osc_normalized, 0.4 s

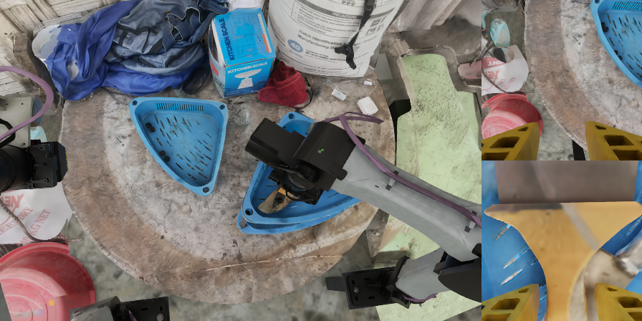R 235 -84 167, 16 -12 -98, -62 -78 0, 39. L 276 350 301, 43 0 -90, -3 -100 -1, 33. Camera 65 92 832, 32 -10 -94, -12 -99 7

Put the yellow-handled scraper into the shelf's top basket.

[-0.005, -0.008, 0.170, 0.068, -0.080, 0.000, 0.14, 0.000, 0.000, 0.000, 0.000, 0.000, 0.000, 0.29]
